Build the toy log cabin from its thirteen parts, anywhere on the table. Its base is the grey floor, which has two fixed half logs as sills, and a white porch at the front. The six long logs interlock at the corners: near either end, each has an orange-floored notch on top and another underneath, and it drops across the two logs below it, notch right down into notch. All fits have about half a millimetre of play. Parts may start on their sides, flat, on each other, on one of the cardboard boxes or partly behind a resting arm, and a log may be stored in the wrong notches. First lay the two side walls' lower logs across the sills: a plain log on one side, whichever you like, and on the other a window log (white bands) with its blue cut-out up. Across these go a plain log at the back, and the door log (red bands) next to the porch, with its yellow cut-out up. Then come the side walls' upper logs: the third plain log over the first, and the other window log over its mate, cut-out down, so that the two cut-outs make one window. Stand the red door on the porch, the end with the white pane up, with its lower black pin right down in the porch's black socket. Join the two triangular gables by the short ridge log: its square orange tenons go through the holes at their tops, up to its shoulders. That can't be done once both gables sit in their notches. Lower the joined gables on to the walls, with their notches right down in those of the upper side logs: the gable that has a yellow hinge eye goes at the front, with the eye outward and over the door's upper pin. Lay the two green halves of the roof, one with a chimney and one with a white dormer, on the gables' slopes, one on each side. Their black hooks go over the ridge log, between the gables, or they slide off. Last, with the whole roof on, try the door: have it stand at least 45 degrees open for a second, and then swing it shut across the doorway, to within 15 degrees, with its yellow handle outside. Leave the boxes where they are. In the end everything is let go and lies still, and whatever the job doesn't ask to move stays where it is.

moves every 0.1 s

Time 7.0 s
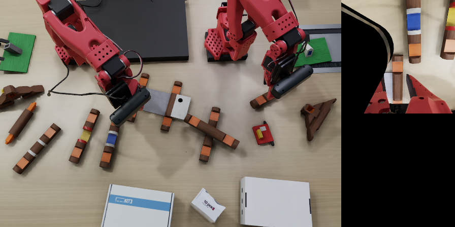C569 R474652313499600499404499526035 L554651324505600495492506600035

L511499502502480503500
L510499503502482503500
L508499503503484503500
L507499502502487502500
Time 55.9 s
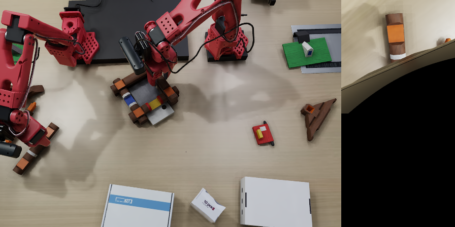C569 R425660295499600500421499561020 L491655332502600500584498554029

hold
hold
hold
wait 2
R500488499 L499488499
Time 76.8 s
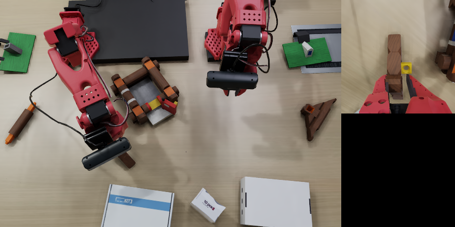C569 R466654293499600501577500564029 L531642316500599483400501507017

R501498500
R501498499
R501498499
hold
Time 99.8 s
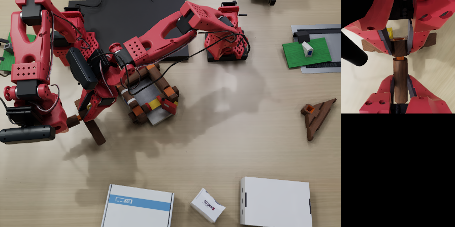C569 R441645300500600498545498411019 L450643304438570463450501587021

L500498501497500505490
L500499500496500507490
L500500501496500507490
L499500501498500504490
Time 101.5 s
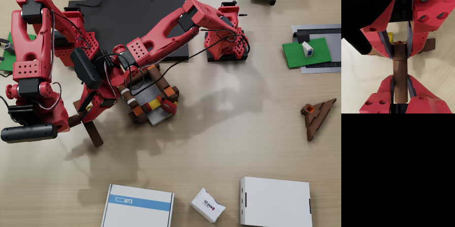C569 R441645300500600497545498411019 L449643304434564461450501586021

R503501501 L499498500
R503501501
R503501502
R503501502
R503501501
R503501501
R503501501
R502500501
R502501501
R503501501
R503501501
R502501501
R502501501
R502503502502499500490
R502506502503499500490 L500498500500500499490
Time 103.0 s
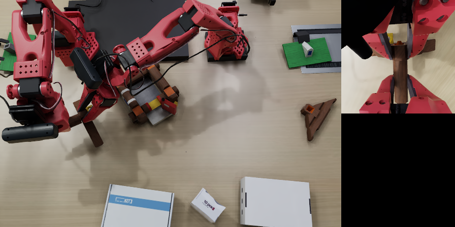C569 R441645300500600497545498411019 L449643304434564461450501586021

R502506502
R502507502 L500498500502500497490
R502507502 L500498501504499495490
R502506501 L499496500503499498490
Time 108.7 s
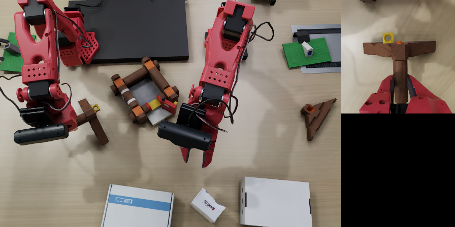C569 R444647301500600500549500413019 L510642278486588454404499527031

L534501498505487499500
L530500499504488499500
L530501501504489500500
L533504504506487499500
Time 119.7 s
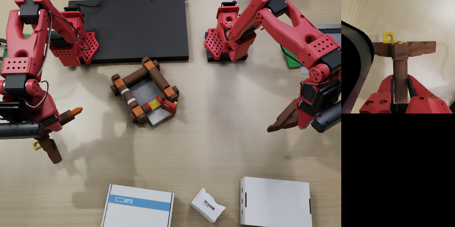C569 R439641298499600500453499588019 L564638296514596475573507568021

L474500481491516495490
L473500482491516495490
L472500483491516495490
L470500485490516495490
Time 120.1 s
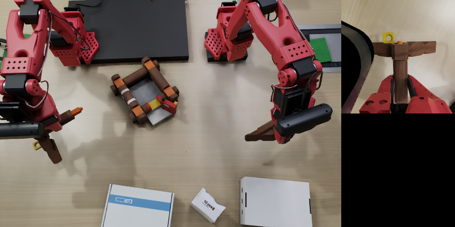C569 R439641298499600500453499588019 L552638288513590458587509548021

L469500486490516496490
L467500488491516497490
L466499489490517497490
L466500491489516497490
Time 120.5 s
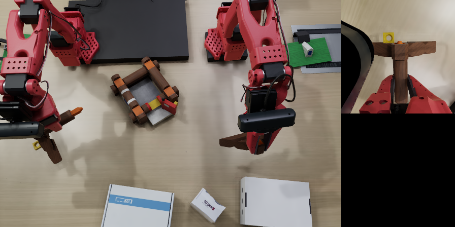C569 R439641298499600500453499588019 L538637283506582443596510524021

L466500493490516498490
L480500497494510499490
L480499497493509499490
L470499496490513499490
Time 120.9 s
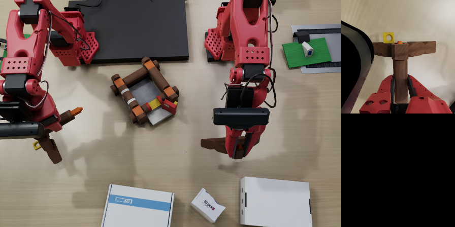C569 R439641298499600500453499588019 L527637280496575434599510506021

L477499498494510499490
L479500500494509500490
L470499500490513500490
L477500502493510500490
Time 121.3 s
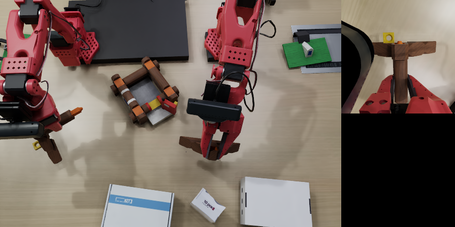C569 R439641298499600500453499588019 L516637280485567428599510489021

L479501503494509500490
L470501504492513500490
L476502504495510500490
L478503505495509501490
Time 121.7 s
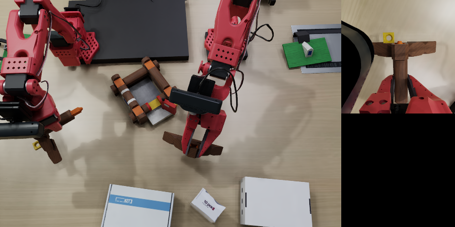C569 R439641298499600500453499588019 L506636281474559424596510474021

L470502507492512501490
L477503506494510500490
L479503507494509501490
L471502511492512502490
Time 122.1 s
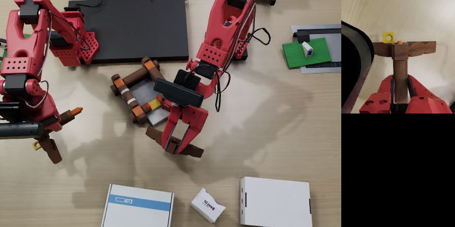C569 R439641298499600500453499588019 L494636284460549423590508458021

L477503510495510501490
L479503510494509501490
L472502514492512502490
L478503512495510501490
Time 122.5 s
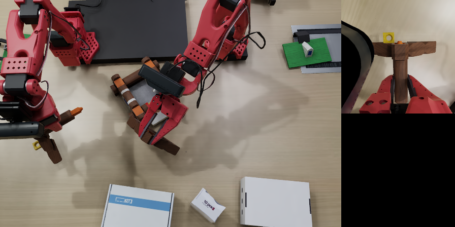C569 R439641298499600500453499588019 L484636289446540426582506444021

L480503512494509502490
L474502517492512504490
L478503515495510502490
L480500513494509503490
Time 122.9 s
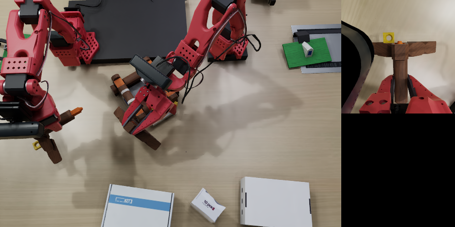C569 R439641298499600500453499588019 L474636295435531431574504432021

L474496517491511506490
L477498516493510504490
L481499515494508504490
L481497516493508506490
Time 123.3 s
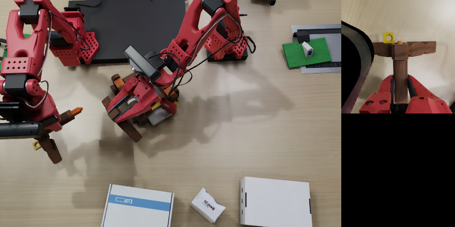C569 R439641298499600500453499588019 L466637302424521439563502422021

L482499516494508505490
L487498511495506503490
L488498507496504503490
L488498504497503503490
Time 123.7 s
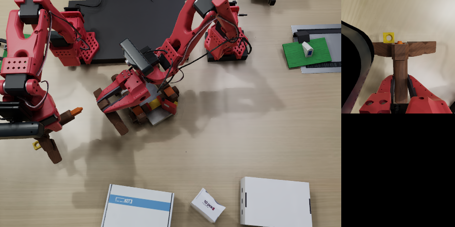C569 R439641298499600500453499588019 L460637307418515444556500417021

L489499502498503502490
L491498502498502502490
L492499502498502502490
L492499502498502501490
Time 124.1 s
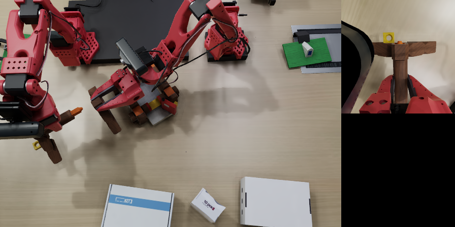C569 R439641298499600500453499588019 L457637308416513447554500416021

L492499501498502501490
L493498501498502502490
L496500500
L498499500
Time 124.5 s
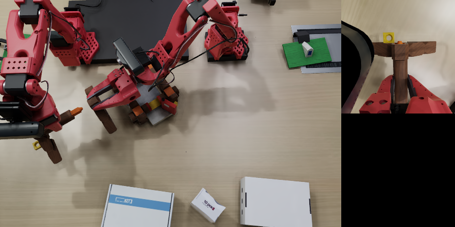C569 R439641298499600500453499588019 L455637309415511448552500415021

L499498499
hold
hold
hold
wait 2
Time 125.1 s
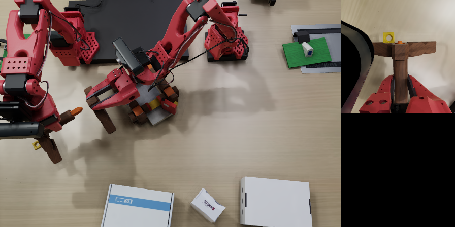C569 R439641298499600500453499588019 L455636308415510448552499415021

hold
R500501500500498500490 L497501500
R500501500500497500490 L494502499502501501490
L495501500
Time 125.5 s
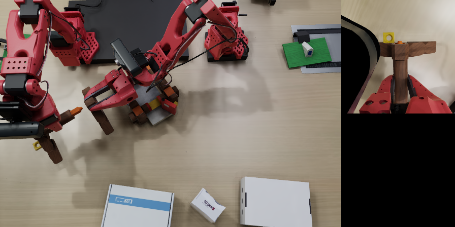C569 R439641298499600500451499587019 L454636308415509448552499415021

L494500500
L493502500501501501490
L495502501
hold
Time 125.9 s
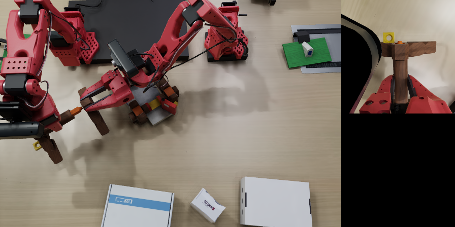C569 R439641298499600500450499587019 L452636308414507449551499414021

hold
hold
hold
L497501498
L494501496502500500490
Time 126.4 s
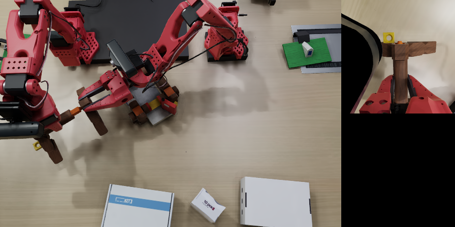C569 R439641298499600500450499587019 L451636307414507449551500414021

L492502495
L492501494
L494501493500499500490
L496502493
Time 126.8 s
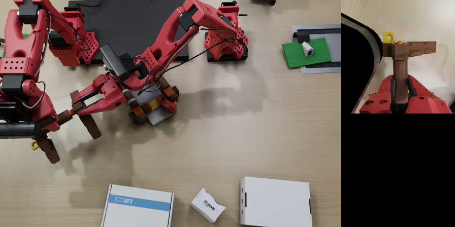C569 R438641298499600501452499588019 L447636305414507449551501414021

L497501492
L499502494
L498502496501499500490
L496502495
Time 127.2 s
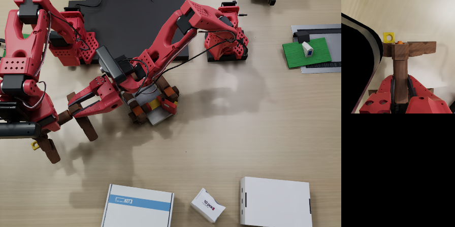C569 R438641298499600500452499588019 L446637304414507449551501414021

L496502494
L498501496
R503500501 L500501497
R503500501 L501501498
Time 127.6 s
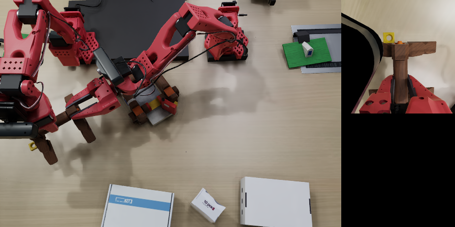C569 R437641298499600499453500588019 L445637304415507449552501414021

R502500500 L500501498
L501501498
L501501498
L501501499
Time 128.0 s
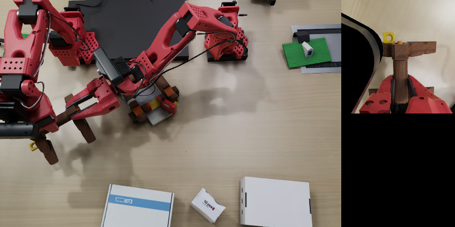C569 R437641298499600499453500588019 L445637303415507449552501414021

hold
hold
L502501498500499499514
L504500497499499500511
L503500498500499500508
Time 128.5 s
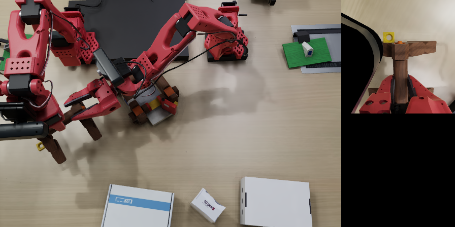C569 R440641298499600501448499585019 L445637303415507448552502415030

R494500499499503500490 L502501499
R496500499
R497500500
hold
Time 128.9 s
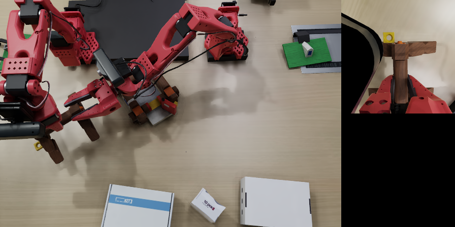C569 R439641298499600501450499586019 L445637303415507448552502415031

hold
hold
hold
L510498505
L519497511
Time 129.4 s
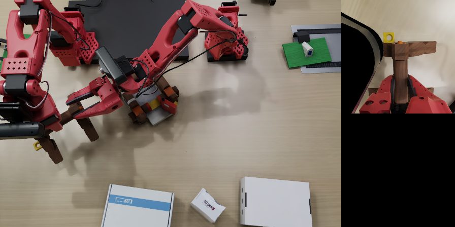C569 R439641298499600501450499587019 L447635304415506448553502415031

L527503501502496497500
L531507487505492494500
L525503486504492496500
L522503486505492496500
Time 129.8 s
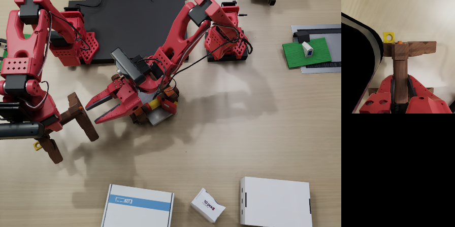C569 R439641298499600501450499587019 L458635300421512440561503421031

L526503481506490496500
L527503478507489496500
L514504489522490512500
L504503498535490529500
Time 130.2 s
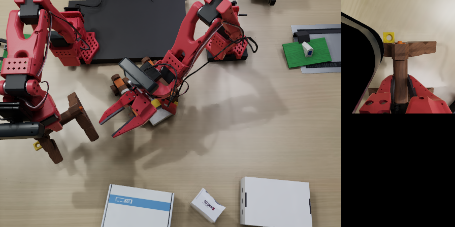C569 R439641298499600501450499586019 L466635293429518432570530435031

L500504502539490534500
L500504502539490535500
R512497500499492500490 L500505503539490534500
R523493500497483500490 L500505503539491534500
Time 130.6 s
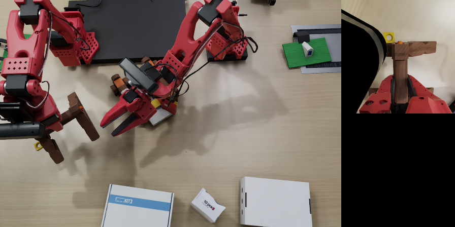C569 R441641298499600501445499584019 L466635292429518432541589481031

R527493502497479500490 L512505493524490517500
R525493503497479500490 L525506484511489500500
R521494504498482500490 L532504481507488495500
R518495504498484500490 L531503483508488496500
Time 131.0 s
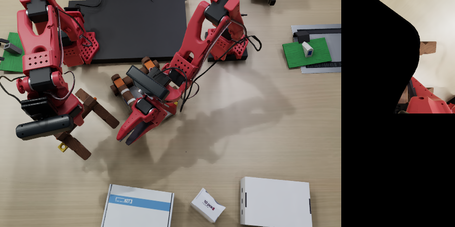C569 R450640300499600500424500565019 L476635286439526425536593503031

R516495503497487500490 L527504487507490497500
R516495504498487500490 L528503488507490498500
R517494505498485499490 L532504488508488497500
R516494504497487499490 L529503489507489497500
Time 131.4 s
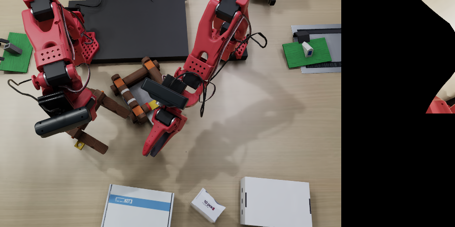C569 R456639302499600499413500550019 L488636280453535419537591518031

R516494505497487499490 L529504492507490498500
R516494507498485499490 L533502492507488498500
R515495506498487499490 L530503493507489498500
R515494506498487499490 L529504495508489499500
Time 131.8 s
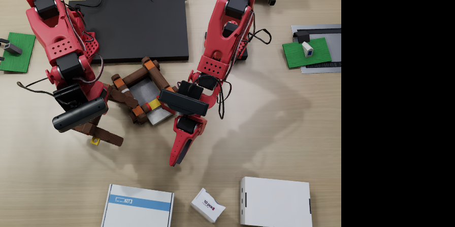C569 R461638304500600497406501533019 L500636276467543416535588532031

R516494508498485499490 L533503496508488499500
R514495507498487499490 L529502497506490499500
R514494508498487499490 L528500498506490500500
R516494510498485499490 L532499497507488501500
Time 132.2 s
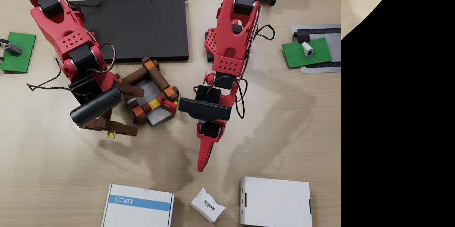C569 R467636308501600497401501514019 L514636275481551416528585545031

R513495509497487499490 L527497497505490501500
R512495509497487498490 L527499500505490501500
R515495512498485499490 L532498501506488501500
R513495510499487499490 L527499501505490501500
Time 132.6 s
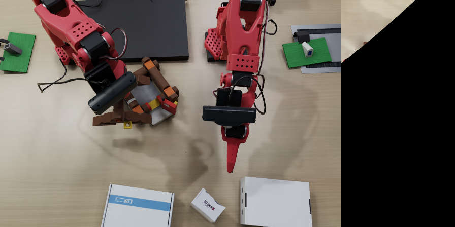C569 R472635312503600495400502495019 L526637275495560420519579558031

R511495511499487499490 L526498503505490501500
R513495513498485499490 L531498505506487502500
R511496511498487499490 L525498504504490502500
R511495511498487498490 L525498506505490501500
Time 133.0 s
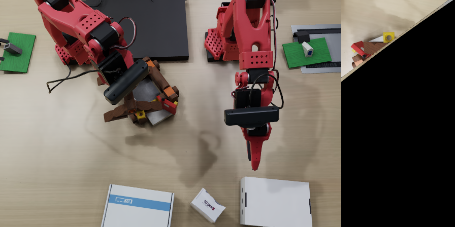C569 R476634316503600495403502477019 L537638277506566425507574566031

R513494514498485498490 L530499509506487502500
R510494512498488499490 L524497506504489502500
R508494511498489498490 L520498508504491502500
R509495513498487498490 L523499510504490502500
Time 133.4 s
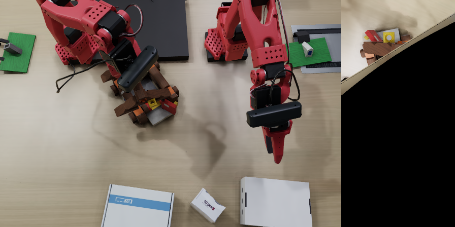C569 R480633321505600495409503459019 L548637281515572432493569572031

R510495513498487498490 L523499509504490502500
R505497507499493499490 L512499505503495501500
R503500504499496499490 L509498504502495501500
R503502504499496499490 L510499506502495502500
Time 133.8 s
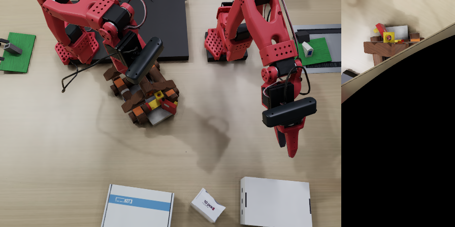C569 R481633323506600495413502451019 L554637284520575437485566574031

R503502504500497500490 L511498506502495501500
R503502503499497499490 L507499504502496501500
R502502502 L506499503501497501500
R502502503 L507499503501497501500
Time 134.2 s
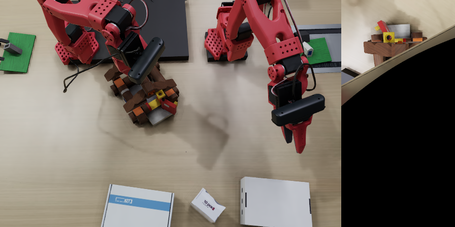C569 R481635324505600495414502449019 L557637286522577440479564574031

R502501503499498499490 L507499504501497501500
R503501503499497499490 L506499503501497501500
R503500502 L504499502
R502499502 L502499501
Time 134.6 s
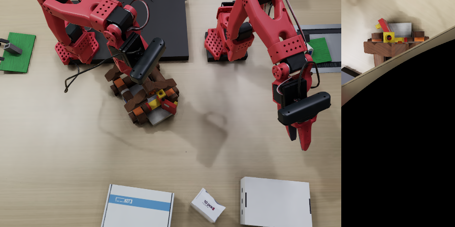C569 R482636325505600495415502448019 L559637287524578442476563574031

R502498501
R502498501
R502498501
R502498501
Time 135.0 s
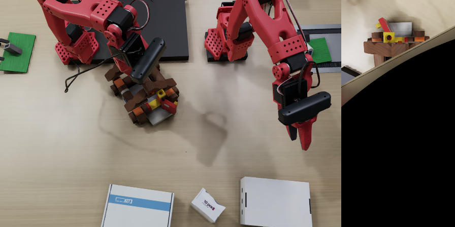C569 R482636325505600496415502447019 L560637287524578442476563574031

R501498501
hold
hold
L512499509503493502500
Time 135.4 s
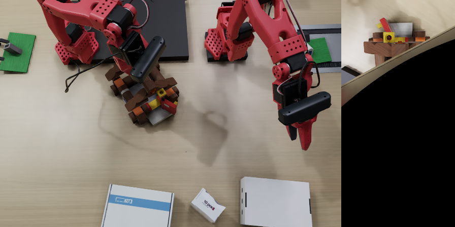C569 R482635325505600495415502447019 L560637288524579444474561575031

L524500518506486504500
L518499513503489503500
L516501514504490504500
L521504521506486506500
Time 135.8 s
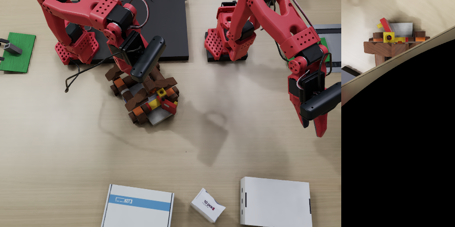C569 R482635325505600495415502447019 L569637295529584454458554573031

L516503515504489504500
L514503516504490504500
L519504523505485506500
L521505528506482507500
